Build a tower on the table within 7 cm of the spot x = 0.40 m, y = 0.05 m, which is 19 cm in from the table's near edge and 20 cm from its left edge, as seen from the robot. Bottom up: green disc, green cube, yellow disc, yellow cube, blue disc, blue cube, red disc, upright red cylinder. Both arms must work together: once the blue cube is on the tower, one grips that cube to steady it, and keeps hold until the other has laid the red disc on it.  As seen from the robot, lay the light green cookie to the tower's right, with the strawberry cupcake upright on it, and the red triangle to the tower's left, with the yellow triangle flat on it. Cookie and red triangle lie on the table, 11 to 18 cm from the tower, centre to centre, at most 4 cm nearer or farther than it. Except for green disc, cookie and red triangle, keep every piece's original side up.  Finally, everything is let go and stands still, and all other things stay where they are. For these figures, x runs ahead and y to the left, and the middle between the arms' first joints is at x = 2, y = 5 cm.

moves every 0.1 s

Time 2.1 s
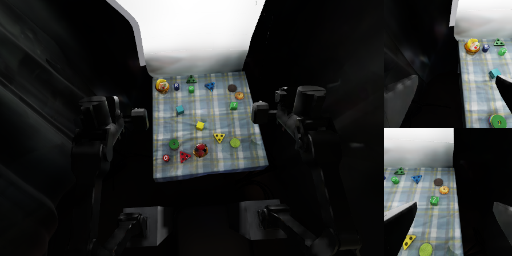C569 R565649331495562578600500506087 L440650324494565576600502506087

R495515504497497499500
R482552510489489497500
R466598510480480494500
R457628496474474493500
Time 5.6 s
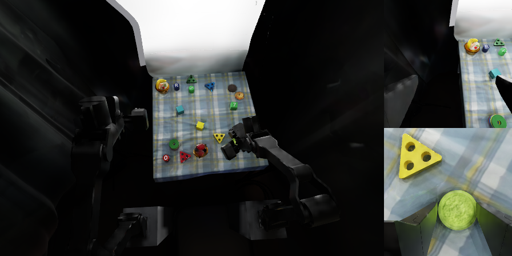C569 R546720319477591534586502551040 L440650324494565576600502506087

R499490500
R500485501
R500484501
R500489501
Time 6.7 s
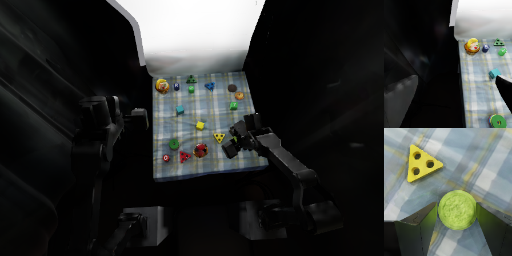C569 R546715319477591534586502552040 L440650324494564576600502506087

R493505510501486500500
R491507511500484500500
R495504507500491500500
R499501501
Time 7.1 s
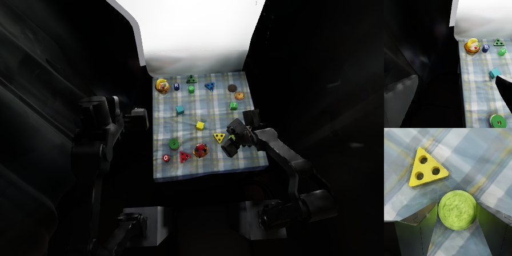C569 R543717322472591531577502564040 L440650324494564576600502506087

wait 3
R500502500
R500504500
R500506501
R500507500
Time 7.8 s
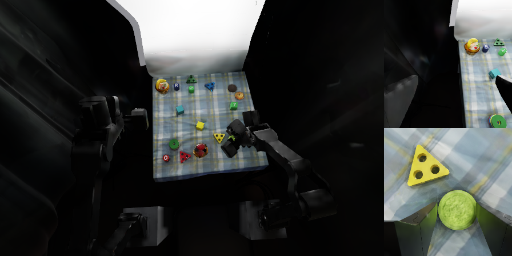C569 R543718322472591530577502564040 L440650324494564576600502506087

R501507500
R500506500
R500505500
R500503500
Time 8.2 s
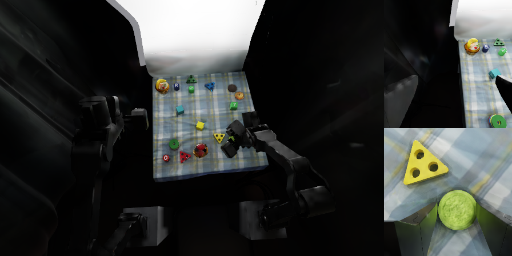C569 R543720322472591530577502564040 L440650324494564576600502506087

R500502500500500500515
R500501500500500500515
R500500500500500500510
hold
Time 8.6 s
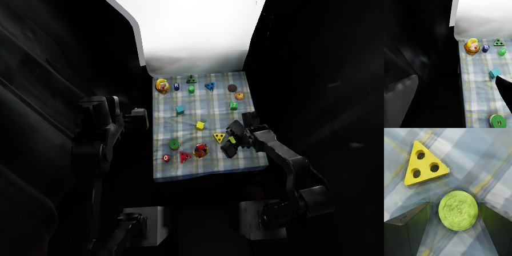C569 R543721322472591531577502564057 L440650324494564576600502506087

R501495500
R500491500
R500487500500500500528
R500486500501500500528
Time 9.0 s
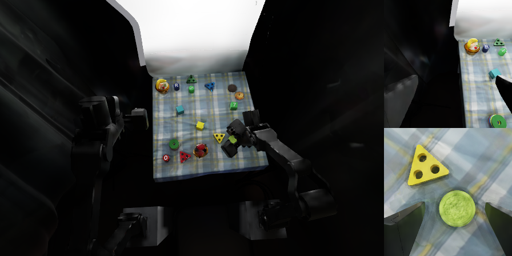C569 R543717322472591530577502564078 L440650324494564576600502506087

R499491500501500500516
R500497500
hold
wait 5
R498499500500498500500
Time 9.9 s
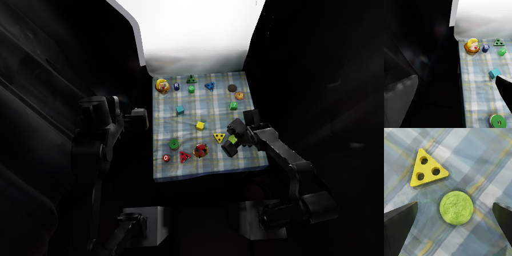C569 R543716322472591531577502564085 L440650324494564576600502506087

R494498500499494499500
R489497500499488498500
R482495499499481497500
R478493497498476496500
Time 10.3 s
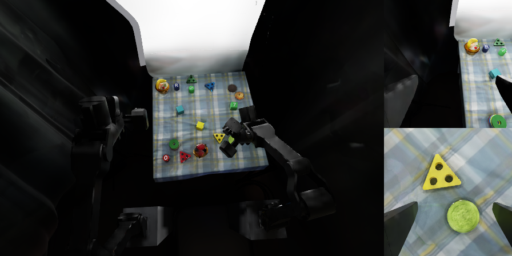C569 R538714322469592524563501578085 L440650324494564576600502506087

R474490496498472496500
R472490493498469497500
R470488492498467498500
R469487490499465498500
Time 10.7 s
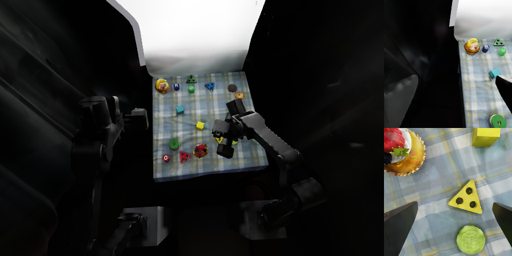C569 R527709319465593507524502597085 L440650324494564576600502506087

R468486488499464499500
R469486486499465500500
R471485485499466502500
R473486484499468502500
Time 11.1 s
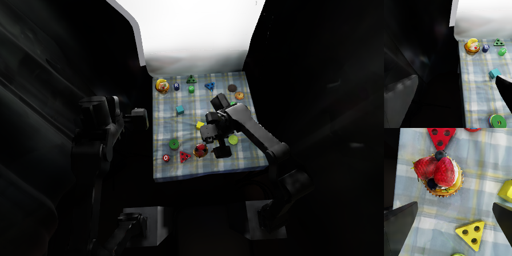C569 R515703313465593488476503597085 L440650324494564576600502506087

R476486485499471503500
R480488486499475503500
R484490488500479503500
R489493490500484502500
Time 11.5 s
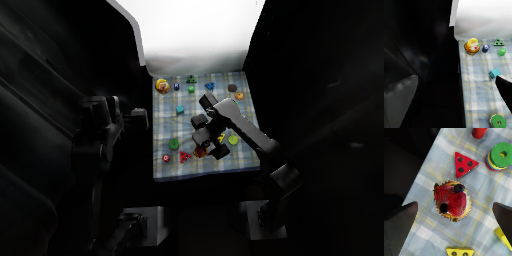C569 R507699307467591476446502584085 L440650324494564576600502506087

R494496494500491501500
R498500497499497500500
hold
hold
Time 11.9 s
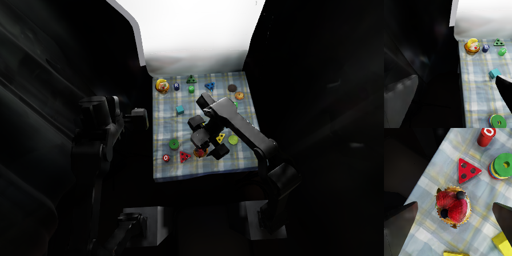C569 R506698306467591473441502581085 L440650324494564576600502506087

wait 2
R500504501500493500500
R500507500500486500500
R500509500501483500500
R500510500500484499500
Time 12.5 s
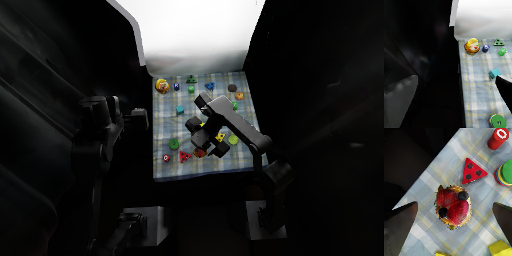C569 R506701306472591468428502570085 L440650324494564576600502506087

R500512501500491500500
R500514501500497500500
R500515499
R499516500
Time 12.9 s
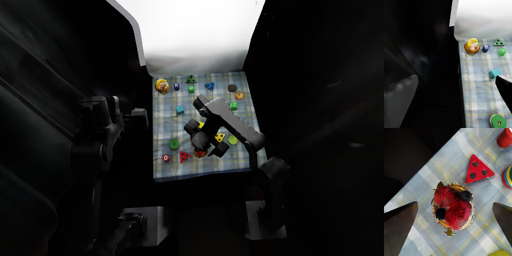C569 R506706306474591467424502565085 L440650324494564576600502506087

R500513500
R500512500
R500513500
R500513500
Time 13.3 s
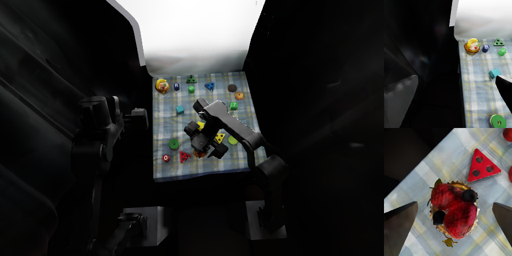C569 R506711306474591466424503565085 L440650324494564576600502506087

R500512500
R500510499
R500510500
R500506500
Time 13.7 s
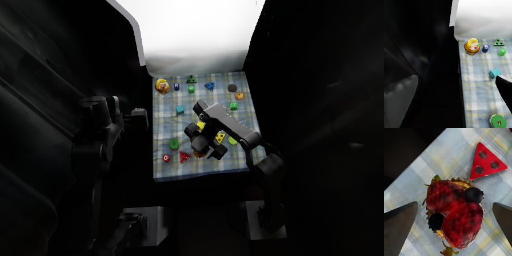C569 R506715306474591467424502565085 L440650324494564576600502506087

R500504500500500500495
R500505500500500500495
R500504500500500500490
R501503499500500500490
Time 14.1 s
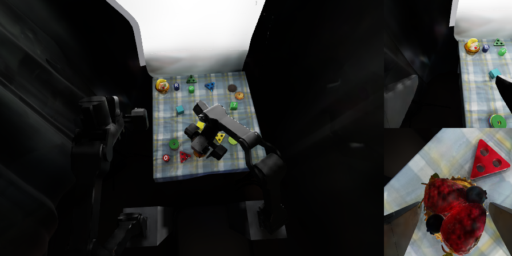C569 R506717306474591467424502565070 L440650324494564576600502506087

R501502500500500500490
R500501500500500500490
R500500500500500500490
R500500499500500500490
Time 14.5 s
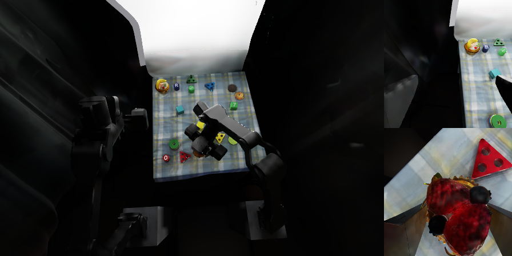C569 R506717306474591467424503565059 L440650324494564576600502506087

R500500500500500500495
R500500500500500500495
R500497501500500500495
R500495499500500500505
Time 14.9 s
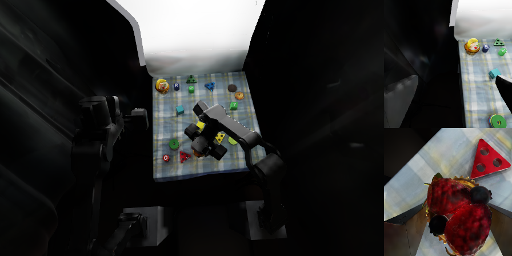C569 R506716306474591467424502566058 L440650324494564576600502506087

R500490501
R500487500
R500484500
R500490500
